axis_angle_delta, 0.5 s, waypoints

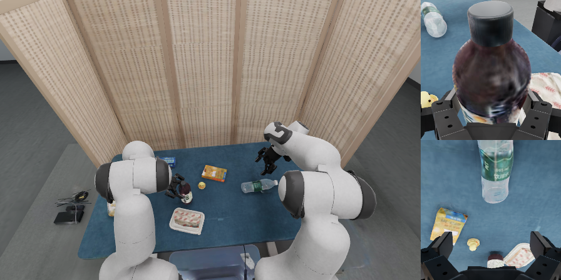R 542 -227 213, -10 49 -87, -98 -20 0, 85. L 440 190 113, -24 -83 -51, -96 28 0, 64. Camera -121 -5 1103, 70 5 -71, 4 -100 -3

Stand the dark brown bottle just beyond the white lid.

right position: 0.0 0.0 0.0; rotation: -0.43 0.87 0.23 0.1; gripper: 8.5
left position: 0.1 0.0 -1.6; rotation: 0.01 -0.46 0.89 0.1; gripper: 2.4
